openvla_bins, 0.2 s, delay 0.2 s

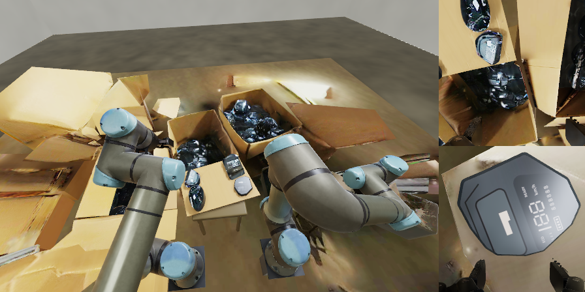R 637 274 848, 3 66 75, 58 -62 53, 71. L -257 10 728, -1 22 98, -100 9 -3, 87. Camera 1306, -3 -66 -75

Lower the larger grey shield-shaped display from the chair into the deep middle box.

128 129 129 128 128 128 191 128 128 128 128 128 128 255
